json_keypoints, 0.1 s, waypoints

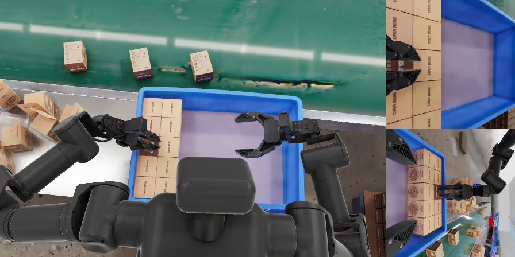R 321 -71 242, -7 94 -34, 100 8 -1, 100. L 291 183 136, 3 -64 -76, -100 -5 0, 19. Camera -33 31 1323, 32 2 -95, 11 -99 1
{"right": {"points": [330.1, -183.7, 282.8, 261.3, -75.8, 242.0, 381.2, -66.8, 241.2]}, "left": {"points": [287.3, 260.6, 227.2, 271.9, 182.2, 135.5, 310.6, 184.3, 135.5]}}

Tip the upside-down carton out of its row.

{"right": {"points": [329.7, -183.9, 282.4, 261.9, -75.5, 242.0, 381.1, -67.0, 241.5]}, "left": {"points": [287.4, 260.2, 223.0, 272.8, 181.6, 131.5, 310.3, 183.7, 131.5]}}
